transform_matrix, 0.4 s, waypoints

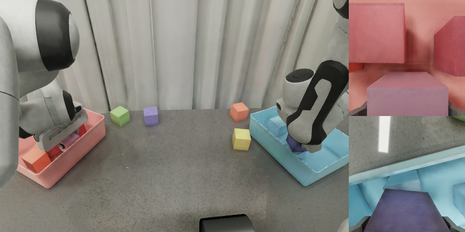R 486 -433 122, 3 -34 -94, 99 10 0, 56. L 592 405 68, -1 1 -100, 83 -55 -2, 52. Camera -47 54 717, 75 -6 -65, -9 -100 0
right matrix: -0.100 0.995 0.031 0.486 0.936 0.105 -0.337 -0.433 -0.339 -0.004 -0.941 0.122; gripper: 0.056
left matrix: 0.551 0.834 -0.014 0.592 0.834 -0.551 0.007 0.405 -0.002 -0.015 -1.000 0.068; gripper: 0.052

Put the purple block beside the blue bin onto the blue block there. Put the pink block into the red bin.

right matrix: -0.100 0.994 0.036 0.488 0.934 0.107 -0.342 -0.434 -0.343 -0.001 -0.939 0.111; gripper: 0.051
left matrix: 0.552 0.834 -0.009 0.594 0.834 -0.552 0.004 0.405 -0.002 -0.010 -1.000 0.051; gripper: 0.047
